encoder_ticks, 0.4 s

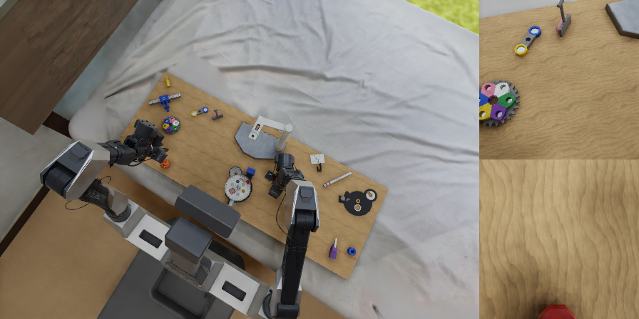R joints 26 137 -90 28 -8 -61, 369 -150 30, -1 0 -100, 100 -7 0, 19. L joints -1 78 -24 -6 -5 11, 258 310 196, 41 -11 -91, -24 -97 1, 26. Camera 148 -81 1229, 20 11 -97, 49 -87 0
2343,3607,1023,2361,1962,1359,19,2033,2939,1770,1984,1989,2168,26

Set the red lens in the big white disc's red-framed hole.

2346,3596,1017,2378,1962,1361,0,2004,2946,1788,1959,1995,2139,25
